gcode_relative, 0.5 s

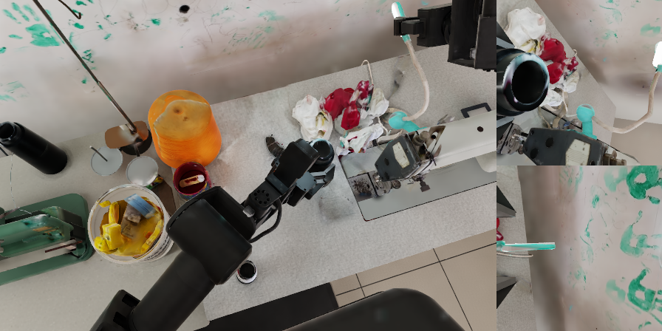R 498 -387 343, 68 -18 -71, -15 -98 11, 61. L 358 -177 170, 42 -79 -44, -88 -47 0, 62. Camera 157 31 822, 33 -10 -94, -29 -96 0

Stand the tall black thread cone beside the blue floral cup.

T1 G91 G1 X0.0 Y0.0 Z0.0 A0.0 B0.0 C0.0 S60.4
T2 G91 G1 X-17.6 Y77.8 Z0.8 A0.0 B0.0 C0.0 S21.3
